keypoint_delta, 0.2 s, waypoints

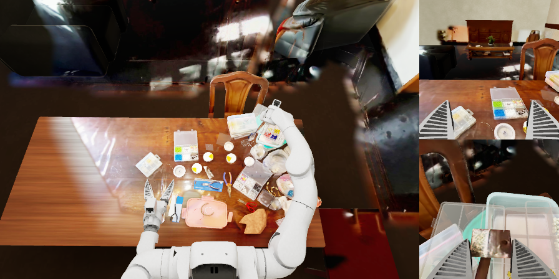R 375 1217 715, 20 87 45, 90 2 -44, 65. L -237 1137 294, 1 35 94, 100 -1 -1, 119. Camera 1415, 1 91 42, 100 -1 0

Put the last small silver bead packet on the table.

R500499500505499498494499504
